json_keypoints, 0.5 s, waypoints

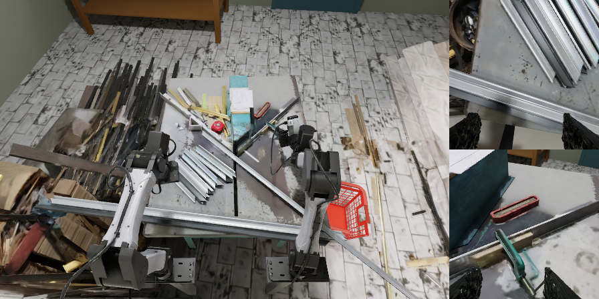R 571 -247 124, 90 25 -35, 27 -96 -1, 46. L 268 219 252, 32 6 -94, 17 -99 0, 60. Camera -145 0 1046, 55 2 -83, 0 -100 -2
{"right": {"points": [462.3, -277.8, 165.5, 561.7, -215.5, 124.0, 579.4, -279.1, 123.5]}, "left": {"points": [229.4, 212.2, 365.7, 275.0, 179.9, 252.2, 261.3, 259.0, 252.5]}}

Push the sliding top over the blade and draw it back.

{"right": {"points": [459.8, -280.0, 157.8, 556.2, -214.4, 114.3, 576.1, -277.4, 113.7]}, "left": {"points": [230.1, 212.6, 365.5, 275.7, 180.2, 251.9, 262.0, 259.3, 252.3]}}
